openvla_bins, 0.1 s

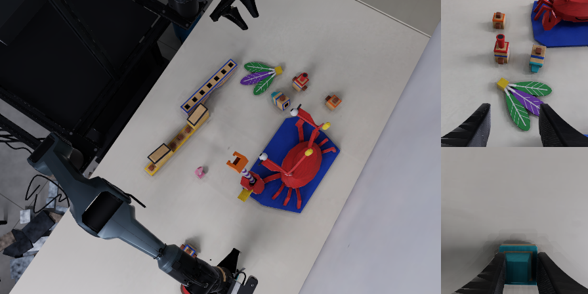R 29 366 876, 31 36 88, -48 86 -18, 25. L 76 -346 852, 60 61 52, -63 76 -16, 43. Camera 964, 0 -21 -98

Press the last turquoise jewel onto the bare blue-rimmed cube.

128 128 128 128 128 128 0 128 128 128 128 128 128 112
